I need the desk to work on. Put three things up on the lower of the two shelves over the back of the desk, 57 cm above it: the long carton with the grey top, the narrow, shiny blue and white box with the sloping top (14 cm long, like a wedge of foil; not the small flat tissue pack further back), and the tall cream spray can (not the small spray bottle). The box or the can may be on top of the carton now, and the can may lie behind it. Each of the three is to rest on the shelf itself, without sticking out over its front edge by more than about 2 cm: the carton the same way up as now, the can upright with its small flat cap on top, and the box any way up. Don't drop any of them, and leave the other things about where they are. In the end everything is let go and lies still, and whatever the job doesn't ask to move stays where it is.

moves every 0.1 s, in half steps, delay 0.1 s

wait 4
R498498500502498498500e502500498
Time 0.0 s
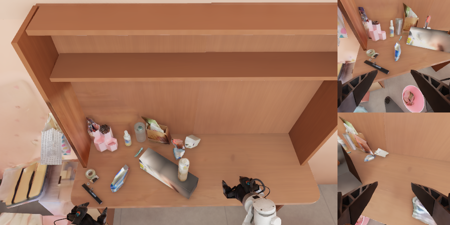C551 R573768368478559578596499527080e556764255 L427769339523559577596498473080e439756221

R494494502506494496500e510500492
R486490507510488492500e521498485
R478486507513482485500e535496476
R466482508519478485500e542494468
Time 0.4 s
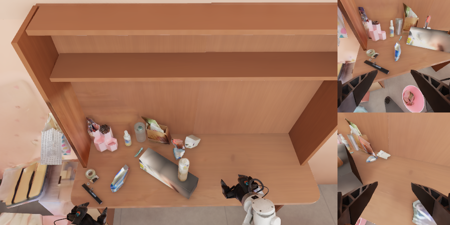C551 R570766370475554580594492534080e559763253 L427769339523559577596498473080e439756221

R454478504521474485500e550490461
R442478499523472489500e556486459
R432474493526470493500e562482455
R421476486526470499500e564476455
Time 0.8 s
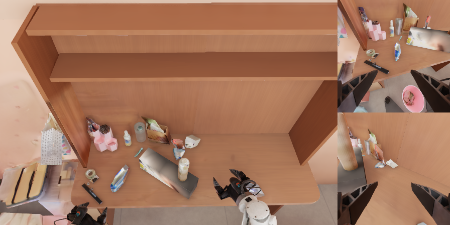C551 R558759371462540583585479549080e569761246 L427769339523559577596498473080e439756221

R417476478524472507500e566472455
R418478468521474515500e564466457
R424480462515478519500e562464461
R432484459511484523500e558462465
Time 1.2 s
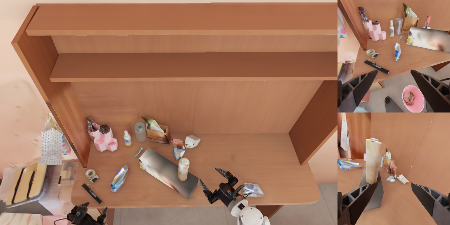C551 R541752366444520580578479559080e581755238 L427769339523559577596498473080e439756221

R444488461507488526500e555460469
R458494462501492528500e549462474
R472498467497496526500e541464480
R481502473495498520500e533470484
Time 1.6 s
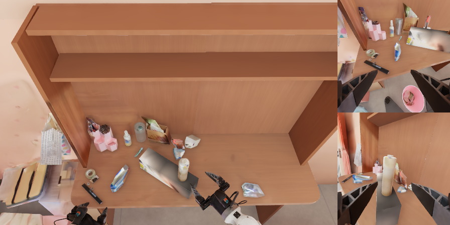C551 R532748360437504578578493563080e590749233 L427769339523559577596498473080e439756221

R487504479495500514500e525476489
R493502486499500510500e516486493
R498502494e506494496
hold
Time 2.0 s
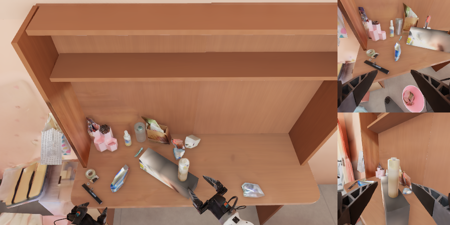C551 R530748357437501578578499563080e593745231 L427769339523559577596498473080e439756221

hold
hold
hold
R491502510498500500486
R483502521500500500486
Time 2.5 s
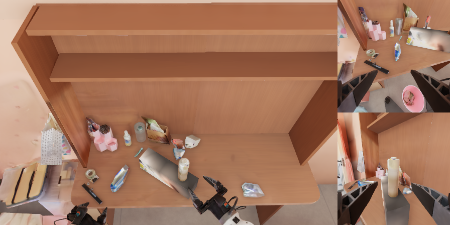C551 R529749357437502578578500563074e593746233 L427769339523559577596498473080e439756221

R468500542502500500492
R457500558
R455492562
R461488560
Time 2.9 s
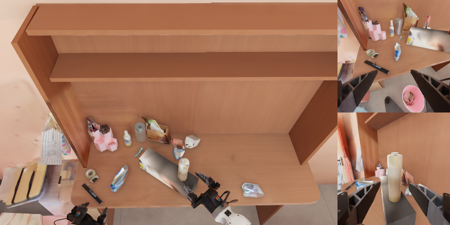C551 R522751366437503577577500563066e590751241 L427769339523559577596498473080e439756221

R468490548
R474492539
R481494529
R485494523
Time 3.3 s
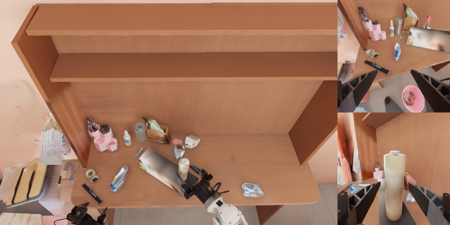C551 R516751374437502578578500563066e586754250 L427769339523559577596498473080e439756221

R489496517
R491498514
R496498508
R498496504
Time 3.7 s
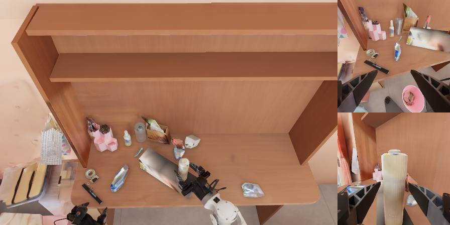C551 R515751376437501578578500563066e584755253 L427769339523559577596498473080e439756221

hold
hold
R500498502500502500460
R500498502500502500460
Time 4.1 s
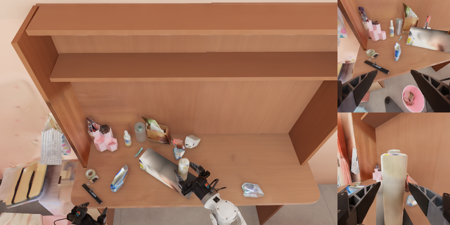C551 R515751376437502578578500563053e584755253 L427769339523559577596498473080e439756221

R498498500500500500460
R500500500500500500460
R500498500500500500460
R500500500500500500460
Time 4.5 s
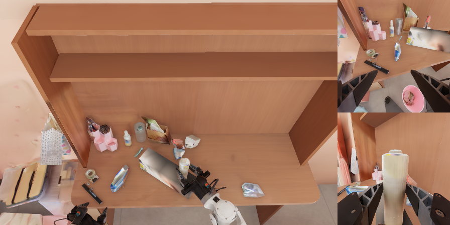C551 R515751376437502578578500563044e584755253 L427769339523559577596498473080e439756221

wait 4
R500484498
R500470498
R502440498
R504422498
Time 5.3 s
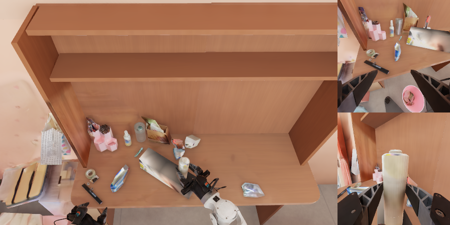C551 R514746376437503578578501563044e585755254 L427769339523559577596498473080e439756221

R514408499
R524408503506502502490
R540412508508502504490
R547420510506502504490
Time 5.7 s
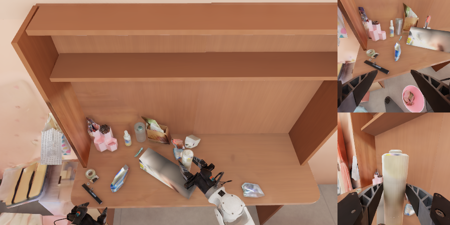C551 R519729376438499578578501562044e587753257 L427769339523559577596498473080e439756221

R561414515506504504490
R569404517508504506490
R577396518510504505490
R577396518508504506490
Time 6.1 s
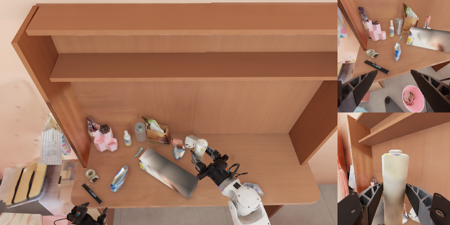C551 R532711379440494580580501560044e590750261 L427769339523559577596498473080e439756221

R577394522508506504490
R575392524506508504490
R573388526504508502490
R572384528504508500490
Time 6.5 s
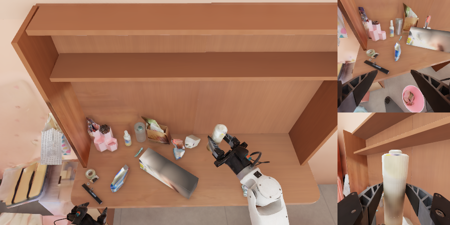C551 R547692384443491582582503557044e594744270 L427769339523559577596498473080e439756221

R572382530504508498490
R572378530504508498490
R570376531502508498490
R566376531500508496490e545398550
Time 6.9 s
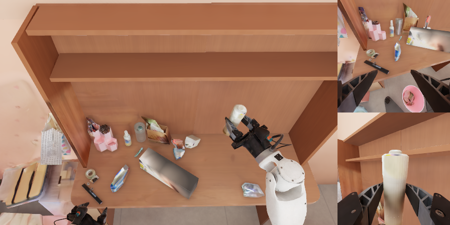C551 R560672391448492585585503553044e600732282 L427769339523559577596498473080e439756221

R566372531500510494490e544384544
R574372530498512492490
R572364528498512494490
R567362527500512496490
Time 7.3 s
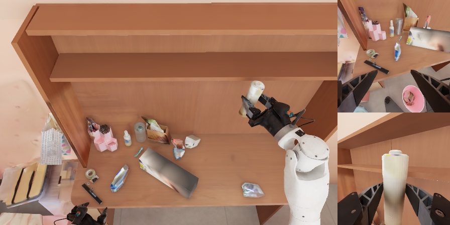C551 R572652399452499588588502548044e605712291 L427769339523559577596498473080e439756221

R559372521502510496490e507382524
R553386515502508498490e503388514
R546412506502506498490
R532430500
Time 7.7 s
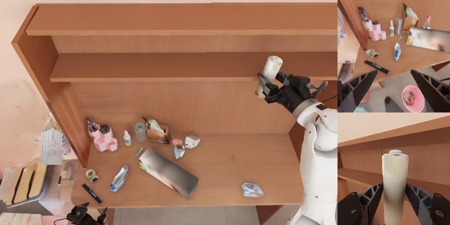C551 R582634404457502590590500543044e605694296 L427769339523559577596498473080e439756221

R512464501
R502482498
R500494498
hold
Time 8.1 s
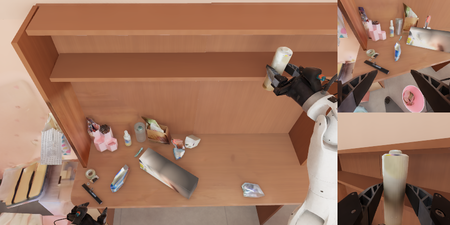C551 R583630404457501590590500543044e604689297 L427769339523559577596498473080e439756221

hold
R499498516
R498498532
R494496548
R495494554
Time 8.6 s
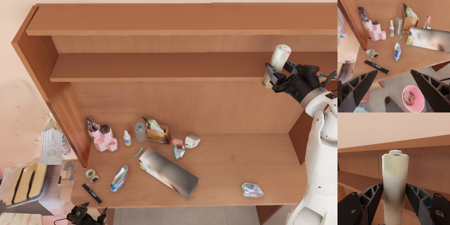C551 R583630410457502590591500543044e601686300 L427769339523559577596498473080e439756221

R493492564
R494492570
R491490561
R490488549
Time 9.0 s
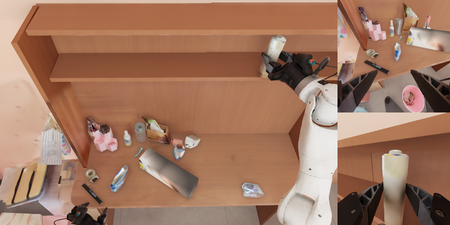C551 R583631423458502591591500542044e594678305 L427769339523559577596498473080e439756221

R492494532
R491500522
R495506510
R498512502
